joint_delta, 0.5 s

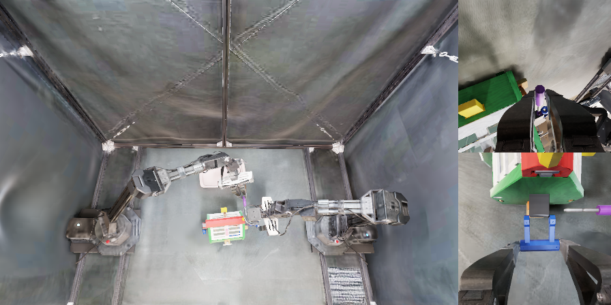R joints -8 -14 47 11 32 -23, 29 -140 96, -4 43 -90, 99 11 2, 45. L joints 28 40 -25 -38 69 -53, 132 -84 100, -46 -39 -80, 11 -92 38, 10. Camera -208 8 1243, 44 -2 -90, 0 -100 3

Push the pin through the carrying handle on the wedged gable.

R504507498497497508455 L500500500500500500490
